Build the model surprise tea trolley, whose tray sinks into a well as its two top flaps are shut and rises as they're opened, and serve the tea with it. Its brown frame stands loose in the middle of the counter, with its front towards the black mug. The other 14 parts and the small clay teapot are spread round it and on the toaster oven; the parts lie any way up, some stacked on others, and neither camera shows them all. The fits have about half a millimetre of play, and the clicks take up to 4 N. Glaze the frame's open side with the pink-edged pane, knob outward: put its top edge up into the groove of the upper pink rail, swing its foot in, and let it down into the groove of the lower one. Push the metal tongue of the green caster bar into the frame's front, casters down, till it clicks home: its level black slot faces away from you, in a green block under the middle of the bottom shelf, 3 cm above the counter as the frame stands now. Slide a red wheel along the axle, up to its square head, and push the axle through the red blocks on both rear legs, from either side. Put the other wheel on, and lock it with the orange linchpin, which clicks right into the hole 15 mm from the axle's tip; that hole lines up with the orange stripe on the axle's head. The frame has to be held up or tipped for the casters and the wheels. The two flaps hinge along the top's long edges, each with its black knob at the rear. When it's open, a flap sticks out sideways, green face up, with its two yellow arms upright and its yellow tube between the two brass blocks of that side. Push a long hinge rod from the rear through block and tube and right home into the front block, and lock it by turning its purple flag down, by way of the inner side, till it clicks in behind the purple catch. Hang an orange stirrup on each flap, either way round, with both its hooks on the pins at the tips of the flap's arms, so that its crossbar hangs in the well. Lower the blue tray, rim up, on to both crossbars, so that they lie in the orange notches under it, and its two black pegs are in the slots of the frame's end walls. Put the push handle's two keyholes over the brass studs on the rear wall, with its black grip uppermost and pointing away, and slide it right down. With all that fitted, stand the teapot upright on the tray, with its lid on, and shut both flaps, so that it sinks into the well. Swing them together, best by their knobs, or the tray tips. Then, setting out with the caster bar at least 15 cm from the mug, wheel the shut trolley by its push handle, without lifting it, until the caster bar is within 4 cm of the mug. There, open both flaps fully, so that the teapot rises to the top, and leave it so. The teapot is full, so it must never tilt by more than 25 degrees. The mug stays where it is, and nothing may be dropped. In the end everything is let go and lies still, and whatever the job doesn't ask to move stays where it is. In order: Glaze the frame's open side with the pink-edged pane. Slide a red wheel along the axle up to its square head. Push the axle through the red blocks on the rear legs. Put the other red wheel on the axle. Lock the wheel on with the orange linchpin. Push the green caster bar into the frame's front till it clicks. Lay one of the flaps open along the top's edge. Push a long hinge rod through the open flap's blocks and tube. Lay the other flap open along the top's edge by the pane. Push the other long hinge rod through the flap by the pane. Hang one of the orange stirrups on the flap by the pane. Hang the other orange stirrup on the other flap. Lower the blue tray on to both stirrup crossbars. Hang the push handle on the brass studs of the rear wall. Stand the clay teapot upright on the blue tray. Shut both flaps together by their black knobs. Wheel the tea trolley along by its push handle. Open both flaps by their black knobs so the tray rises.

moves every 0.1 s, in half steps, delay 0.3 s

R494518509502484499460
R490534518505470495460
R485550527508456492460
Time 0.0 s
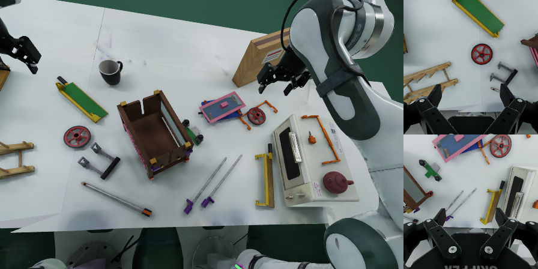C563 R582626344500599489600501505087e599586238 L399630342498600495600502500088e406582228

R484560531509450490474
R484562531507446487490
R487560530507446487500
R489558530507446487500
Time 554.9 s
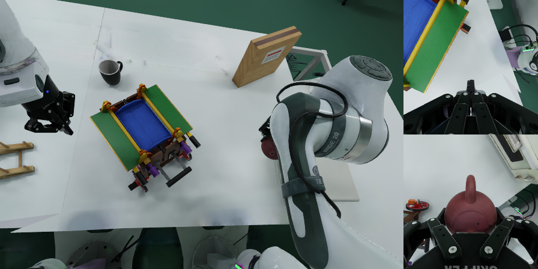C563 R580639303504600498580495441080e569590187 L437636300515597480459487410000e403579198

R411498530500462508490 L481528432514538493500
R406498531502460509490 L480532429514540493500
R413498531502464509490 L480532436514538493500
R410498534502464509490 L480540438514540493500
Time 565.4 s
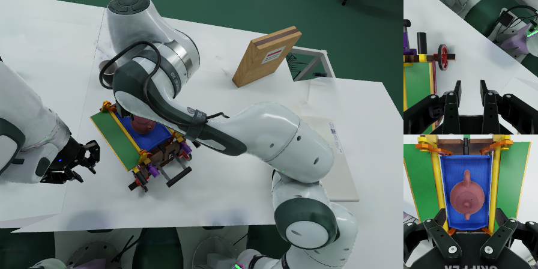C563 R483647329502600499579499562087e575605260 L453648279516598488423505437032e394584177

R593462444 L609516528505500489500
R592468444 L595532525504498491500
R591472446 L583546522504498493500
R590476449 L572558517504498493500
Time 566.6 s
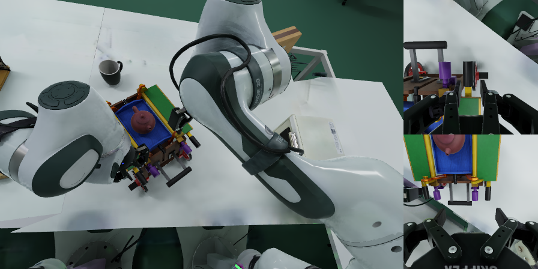C563 R520632311491599490579513559087e585583216 L481658283522597492423512438032e401580188

R577494461527524541500
R573510462520522546500
R568518465518520547500
R561528469515520551500
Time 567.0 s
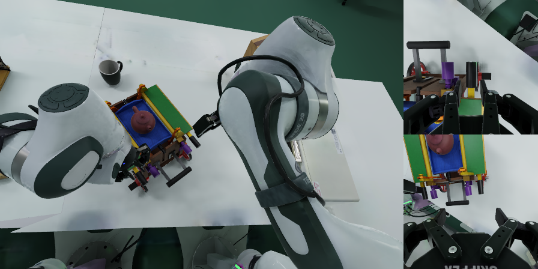C563 R532628307474596504584521551087e577586191 L482659284523597493423514437032e401580188

R556534472513518550500
R544546478510518552500
R535554482510516552500
R516564492508516551500
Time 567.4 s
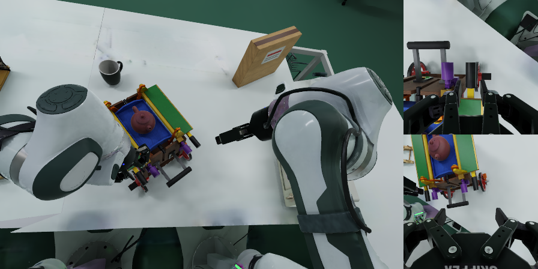C563 R543631304455589513583535544087e576591177 L481659283524597493424514437032e401580188

R502570499508516551500
R485572505506514553500e535500482
R475572509504514552500e542490496
R466568514504512552500
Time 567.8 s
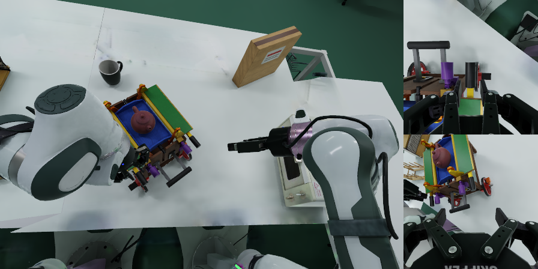C563 R551641303434572522574556538087e578594170 L481659283524597493424514437032e401580187

R459566519502510554500
R455562526500508553500
R454558528499508549500
R461542528497506538500
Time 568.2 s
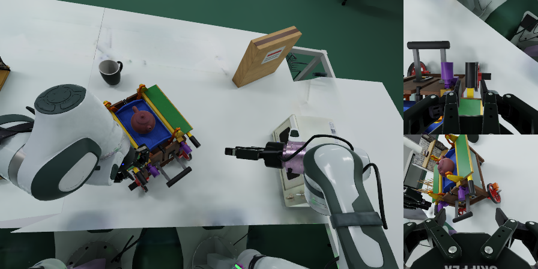C563 R549651304422555528562570535087e581593169 L481659283524597493424514437032e401580187

R459530527497504528500
R457516527497502520500
R457508525499500514500
R458504523500500510500
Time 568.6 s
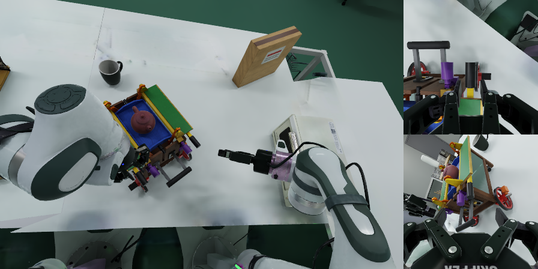C563 R545661306413537531547582533087e586588176 L481659283524597493424514437032e401580187

R460502521500500508500
R460500521501500506500
R460498521501498506500
R460498521499498506500
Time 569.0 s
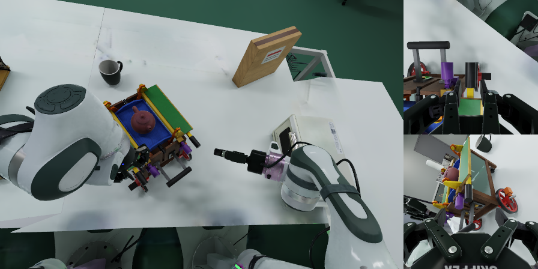C563 R541664307411532532542585532087e588586182 L481659283524597493423514437032e401580187

R462498522499498506500
R466498521
R471496518
R475492517
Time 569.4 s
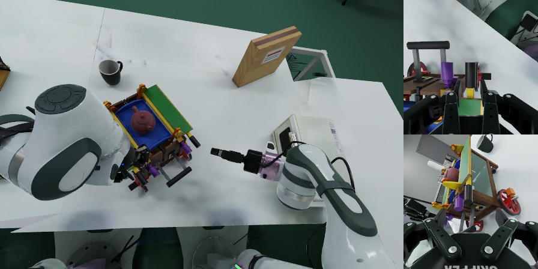C563 R538665308410530532540586532087e589585184 L481659283524597493423514437032e401580188

R476490515
R476490515
R476490513
R481494512
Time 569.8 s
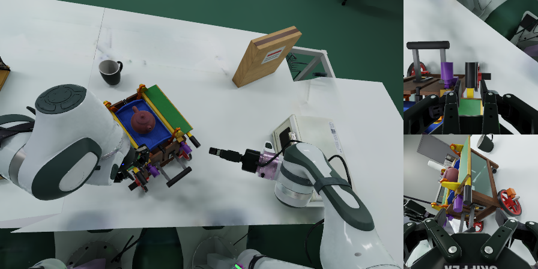C563 R538666309410530532540586532087e589584186 L481659283524597493423514437032e401580188

R487496509
R495498505
hold
hold
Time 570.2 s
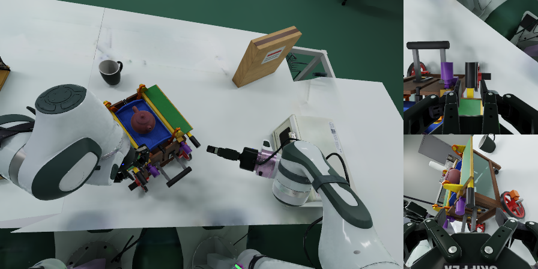C563 R535664310410529532539586532087e590584187 L481659283524597493423514437032e401580188

hold
hold
hold
R489502502500502500460 L504512501
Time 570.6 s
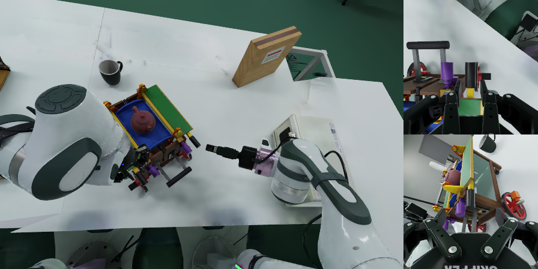C563 R535665311409529531538587532087e590584188 L481659283524597493423514437032e401580188

R478506505500502500460 L506524499
R470510507500500500460 L509534498
R469512509500500500462 L511538496
R473510510500500500478 L511538496
R483508510500500500485 L509528496
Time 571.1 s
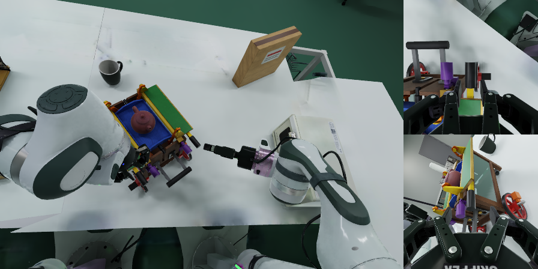C563 R533665311410528532539587531054e590584189 L481660283523597492423513437032e401580188

R486508509 L509524496
R485508511 L509524496
R483508510 L509526496
R481508510 L509528496
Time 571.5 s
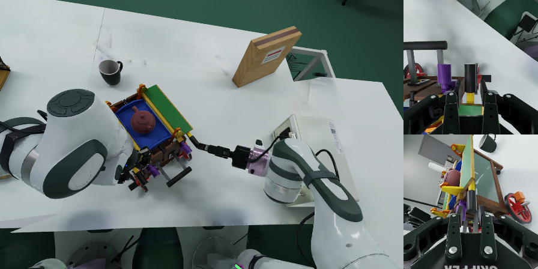C563 R529666312410529532539587531032e590583190 L482664283523597491423513437032e402580190

R486506509 L507524496
R490504508 L507518496
R495504505 L505514497
R497502503 L505510497
